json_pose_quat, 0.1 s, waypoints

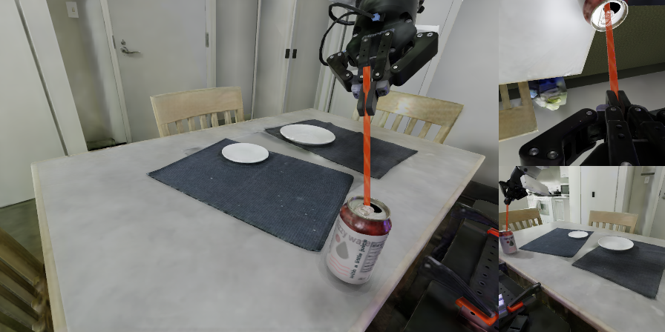R 323 210 250, -32 63 -70, -94 -18 28, 5. Camera 194 517 310, 65 -60 -46, -65 -76 6
{"arm": {"position": [0.323, 0.210, 0.250], "rotation": [0.131, -0.677, 0.628, 0.361], "gripper": 0.005}}

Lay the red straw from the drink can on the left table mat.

{"arm": {"position": [0.337, 0.209, 0.308], "rotation": [0.142, -0.679, 0.624, 0.360], "gripper": 0.000}}
